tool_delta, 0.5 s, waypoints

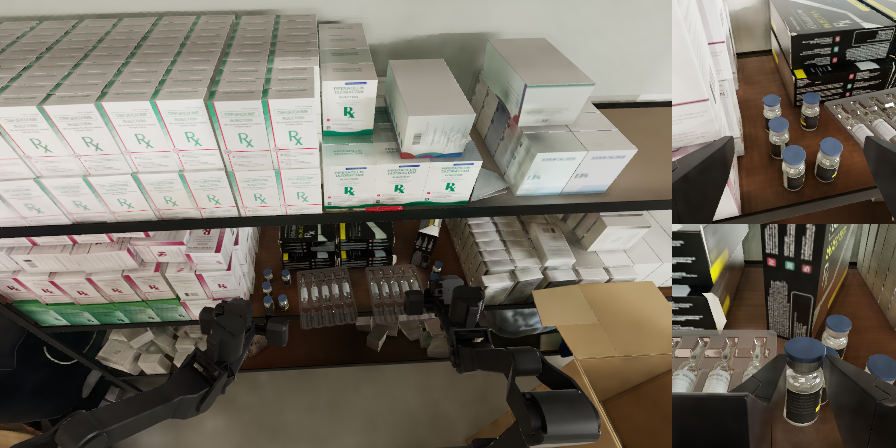R 253 773 471, -6 38 92, 100 0 6, 16. L -184 727 386, 14 37 92, 99 1 -15, 69. Camera 853, 0 75 66, 100 0 0

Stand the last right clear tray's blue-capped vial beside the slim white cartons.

R486507500500500500486 L500500500500500500499
